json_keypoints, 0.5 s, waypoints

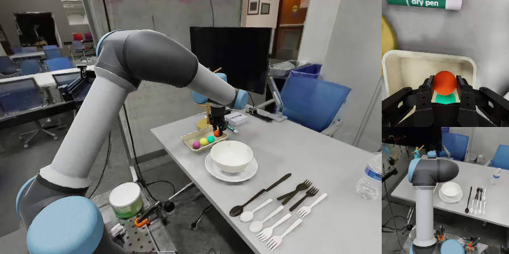R 660 343 52, 1 0 -100, 0 -100 0, 34. Camera 94 -324 575, 45 75 -49, 84 -54 -5
{"arm": {"points": [658.9, 343.4, 172.0, 659.8, 370.5, 52.0, 659.9, 316.5, 52.0]}}

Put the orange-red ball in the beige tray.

{"arm": {"points": [658.0, 343.4, 154.0, 658.4, 378.4, 34.0, 658.2, 308.3, 34.0]}}
